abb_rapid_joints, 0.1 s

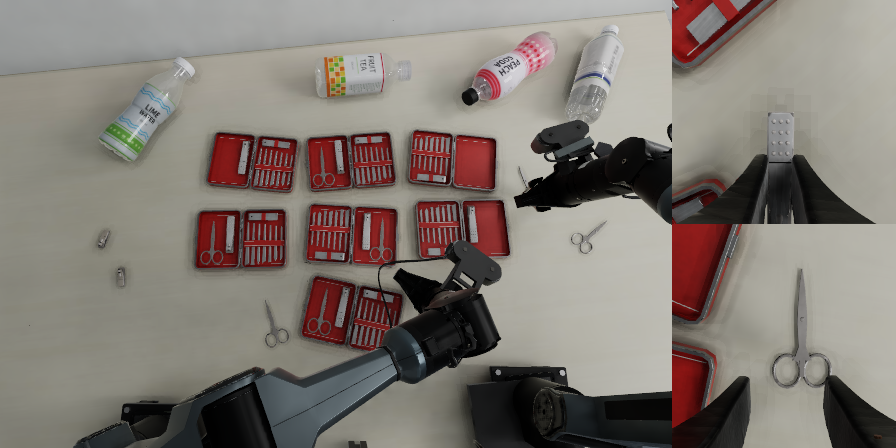R joints -17 106 -58 8 39 -33, 338 -384 48, 18 3 -98, 19 -98 0, 43. L joints -67 135 -107 6 60 -32, 170 -166 43, 13 -11 -98, -69 -72 -1, 13. Camera 156 -4 702, 24 -1 -97, -9 -100 -1
T_ROB_R: MoveAbsJ [-16.8,105.8,-57.7,8.2,38.9,-33.4], vmax, fine, tool0;
T_ROB_R: g_MoveTo 42.5;
T_ROB_L: MoveAbsJ [-66.9,134.9,-107.1,6.2,59.7,-32.0], vmax, fine, tool0;
T_ROB_L: g_MoveTo 12.6;

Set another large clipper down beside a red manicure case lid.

T_ROB_R: MoveAbsJ [-17.1,106.1,-58.9,8.8,39.5,-34.2], vmax, fine, tool0;
T_ROB_R: g_MoveTo 43.4;
T_ROB_L: MoveAbsJ [-67.7,135.7,-110.9,6.3,62.1,-31.2], vmax, fine, tool0;
T_ROB_L: g_MoveTo 0.0;
